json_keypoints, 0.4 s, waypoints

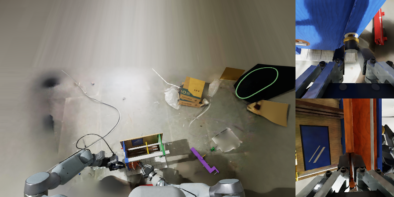R 354 104 172, 67 69 -26, -72 70 0, 5. L 335 200 126, -1 -72 -70, -95 -20 22, 20. Camera 41 14 1564, 50 2 -87, 1 -100 -2
{"right": {"points": [273.0, 20.4, 202.6, 362.6, 95.0, 171.8, 344.7, 112.4, 171.9]}, "left": {"points": [336.2, 286.3, 209.0, 316.3, 196.0, 130.0, 354.7, 204.2, 121.2]}}

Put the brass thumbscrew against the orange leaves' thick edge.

{"right": {"points": [273.1, 20.1, 202.6, 360.9, 96.6, 171.9, 346.5, 110.5, 171.9]}, "left": {"points": [311.3, 280.9, 212.5, 326.0, 197.6, 126.8, 345.5, 201.7, 128.5]}}
